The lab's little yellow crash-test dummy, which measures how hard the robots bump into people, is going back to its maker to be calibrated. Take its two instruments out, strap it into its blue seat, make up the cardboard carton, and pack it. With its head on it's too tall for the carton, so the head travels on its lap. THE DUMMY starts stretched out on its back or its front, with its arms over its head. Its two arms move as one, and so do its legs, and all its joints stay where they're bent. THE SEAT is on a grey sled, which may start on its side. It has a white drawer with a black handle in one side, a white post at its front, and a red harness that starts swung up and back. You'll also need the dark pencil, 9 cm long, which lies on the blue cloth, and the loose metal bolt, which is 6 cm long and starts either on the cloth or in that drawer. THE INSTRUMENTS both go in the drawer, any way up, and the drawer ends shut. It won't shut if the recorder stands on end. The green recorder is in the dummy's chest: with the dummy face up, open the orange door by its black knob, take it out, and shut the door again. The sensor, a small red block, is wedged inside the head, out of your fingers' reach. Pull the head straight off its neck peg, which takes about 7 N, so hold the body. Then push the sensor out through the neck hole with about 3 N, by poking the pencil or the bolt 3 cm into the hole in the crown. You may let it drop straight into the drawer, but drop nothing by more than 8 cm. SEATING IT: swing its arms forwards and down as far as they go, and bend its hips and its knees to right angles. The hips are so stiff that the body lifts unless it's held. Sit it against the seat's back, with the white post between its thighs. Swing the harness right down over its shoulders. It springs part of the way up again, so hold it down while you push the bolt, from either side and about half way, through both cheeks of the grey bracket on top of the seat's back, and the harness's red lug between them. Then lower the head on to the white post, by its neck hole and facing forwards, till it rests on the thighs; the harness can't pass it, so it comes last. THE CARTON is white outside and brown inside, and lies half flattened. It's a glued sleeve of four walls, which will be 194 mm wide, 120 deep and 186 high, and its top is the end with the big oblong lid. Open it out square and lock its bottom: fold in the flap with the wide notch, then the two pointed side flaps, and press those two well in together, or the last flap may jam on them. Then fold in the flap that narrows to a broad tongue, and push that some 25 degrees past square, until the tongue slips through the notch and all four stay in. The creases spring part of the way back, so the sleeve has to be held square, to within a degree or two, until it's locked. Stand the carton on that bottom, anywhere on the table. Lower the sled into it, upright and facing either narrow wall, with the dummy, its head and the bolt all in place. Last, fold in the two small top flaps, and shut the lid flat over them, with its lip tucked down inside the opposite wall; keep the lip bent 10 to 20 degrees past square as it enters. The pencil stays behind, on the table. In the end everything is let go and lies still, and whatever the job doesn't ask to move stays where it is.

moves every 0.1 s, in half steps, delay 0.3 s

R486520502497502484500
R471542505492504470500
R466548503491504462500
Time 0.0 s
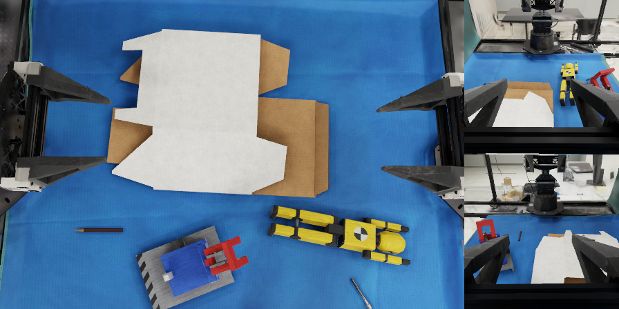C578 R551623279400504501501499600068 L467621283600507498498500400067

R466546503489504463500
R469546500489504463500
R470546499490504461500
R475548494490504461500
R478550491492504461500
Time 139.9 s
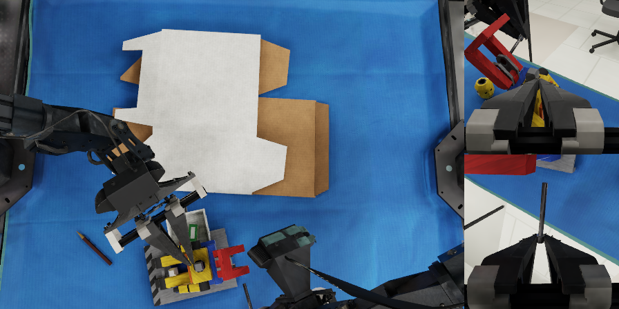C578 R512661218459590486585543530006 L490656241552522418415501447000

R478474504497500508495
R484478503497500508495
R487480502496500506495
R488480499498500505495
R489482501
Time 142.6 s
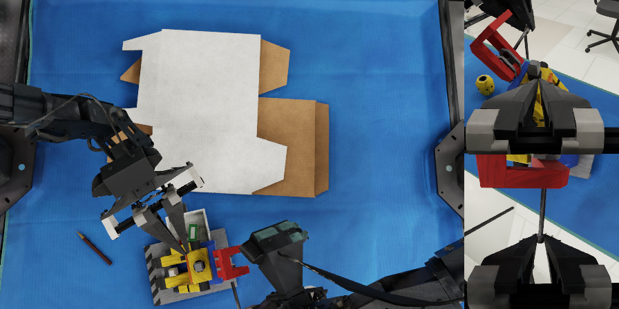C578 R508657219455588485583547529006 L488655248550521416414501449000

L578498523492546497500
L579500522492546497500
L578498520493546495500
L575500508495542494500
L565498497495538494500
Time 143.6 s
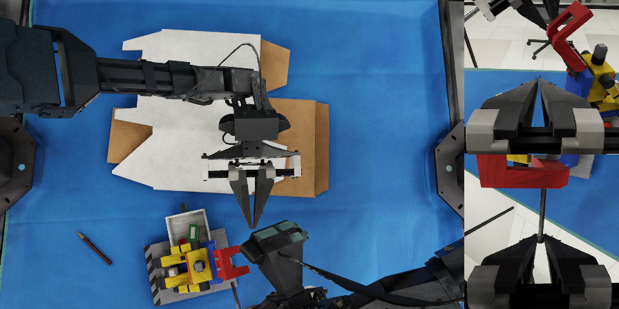C578 R508657219455588485583547529006 L513658253501511401400499499000

L503488470
L501488475
L502488477
L501486475
L500488473
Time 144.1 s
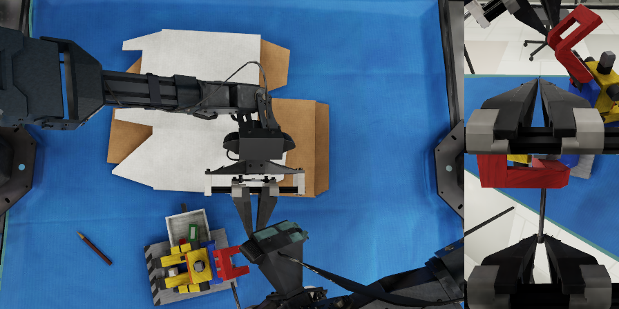C578 R508657219455588485583547529006 L513659247499511401400499501000

L499486476
L500484482
L500484491
L501486493
L501482493
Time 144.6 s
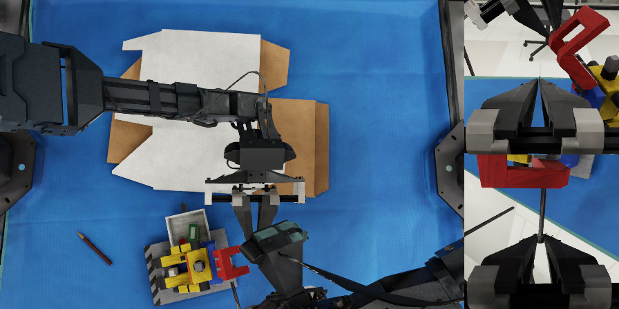C578 R508657219455588485583547529006 L513659244499511401400499501000

L502486495
L500486496
L500486496
L501488497
L500496500
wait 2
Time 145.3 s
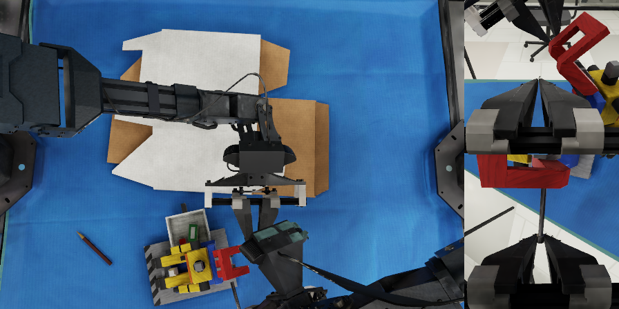C578 R508657219455588485583547529006 L513658243499511401400500501000

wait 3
L492486497
L487470495502502499500
L480462496
L472464493
L467470491
L466474490
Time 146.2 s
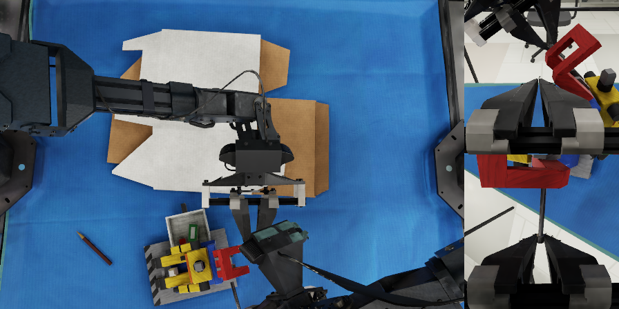C578 R508657219455588485583547529006 L512654243500512401400502501000

L461480488
L458484487
L454492487
L452498488
L452508492
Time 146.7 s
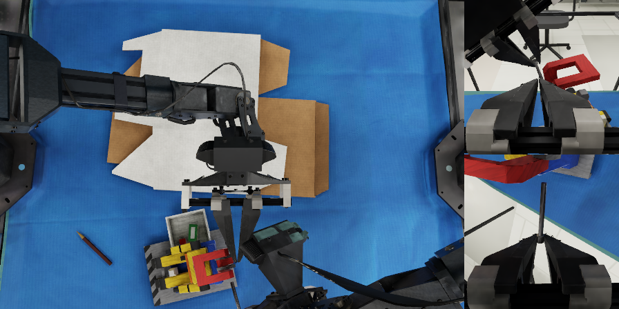C578 R508657219455588485583547529006 L505647242500512401400502500000

L453516494
L456524497
L462530500
L474530501
L483530502
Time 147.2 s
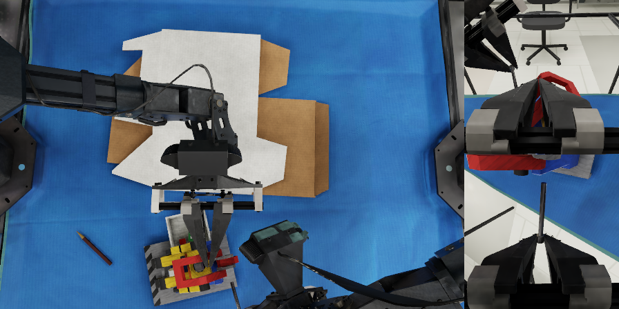C578 R508657219455588485583547529006 L496646241500512401400503501000

L485532501
L487534502
L490530503
L493532503501500506500
L492534502501502506500
